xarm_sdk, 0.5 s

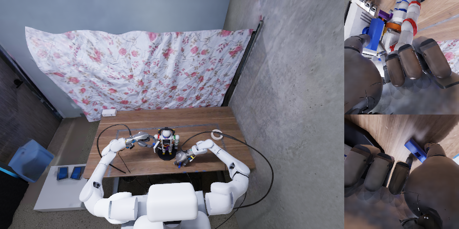R 390 -94 13, 0 0 -100, -31 -95 0, 33, tips -46 -134 237, -47 -179 241, -20 -140 138, -1 -142 133, 16 -149 128. L 459 112 250, -30 -63 -72, 90 -44 1, 9, tips -79 152 209, -80 176 215, -43 152 124, -25 150 119, -8 162 111. Camera -118 13 1284, 65 -4 -76, -6 -100 1
right.set_servo_cartesian([390.0, -93.5, 13.2, 179.8, -0.1, -18.3])
right.set_gripper_position(303)
right.move_thumb(-46.1, -134.0, 236.6)
right.move_index(-46.7, -179.1, 241.2)
right.move_middle(-19.6, -140.0, 138.0)
right.move_ring(-0.9, -141.8, 133.2)
right.move_little(16.1, -149.3, 128.0)
left.set_servo_cartesian([459.1, 111.7, 249.7, 179.3, 44.0, 63.2])
left.set_gripper_position(85)
left.move_thumb(-78.6, 152.3, 209.3)
left.move_index(-80.1, 176.0, 215.3)
left.move_middle(-42.9, 152.4, 123.9)
left.move_ring(-25.0, 150.1, 118.6)
left.move_little(-8.5, 161.7, 111.4)

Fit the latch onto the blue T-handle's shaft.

right.set_servo_cartesian([387.4, -92.9, 8.6, 179.9, 0.0, -18.4])
right.set_gripper_position(0)
right.move_thumb(-41.3, -143.9, 232.8)
right.move_index(-42.1, -167.8, 237.0)
left.set_servo_cartesian([458.8, 111.6, 249.7, 179.2, 44.0, 63.1])
left.set_gripper_position(0)
left.move_thumb(-79.0, 151.7, 209.7)
left.move_index(-80.0, 175.7, 215.3)
left.move_middle(-42.8, 152.4, 124.1)
